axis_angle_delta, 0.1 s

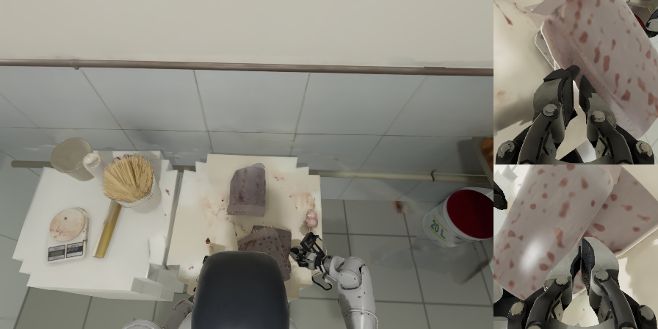R 330 -182 108, 34 82 -45, 72 -54 -43, 0. L 261 38 105, 70 -59 -40, -38 -79 48, 0. Camera 78 -26 1319, 47 3 -88, 4 -100 -1

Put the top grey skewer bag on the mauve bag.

right position: -1.0 2.3 -0.3; rotation: 0.41 0.45 0.79 0.7
left position: 0.6 -2.3 0.0; rotation: -0.79 -0.29 -0.53 0.5
